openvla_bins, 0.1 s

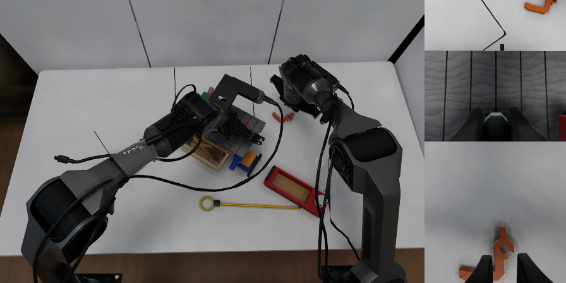R 238 -105 916, 21 25 94, 67 67 -33, 17. L 38 -53 765, 30 -1 95, 83 49 -25, 16. Camera 861, -2 -43 -90

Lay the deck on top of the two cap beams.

128 128 128 128 128 128 39 128 129 130 127 127 129 0
